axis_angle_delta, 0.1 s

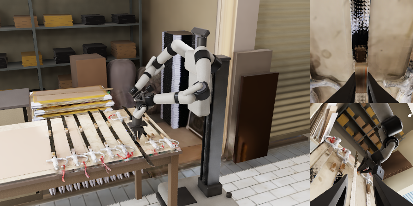R 345 -56 151, 1 100 0, 65 -1 76, 34. L 475 192 35, 1 0 -100, -100 0 -1, 15. Camera 934 1689 819, -33 -88 -34, -94 35 0

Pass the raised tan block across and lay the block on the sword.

right position: 0.0 0.0 0.0; gripper: 3.6
left position: 0.0 0.0 -0.8; rotation: -0.60 0.77 0.21 0.3; gripper: 0.0
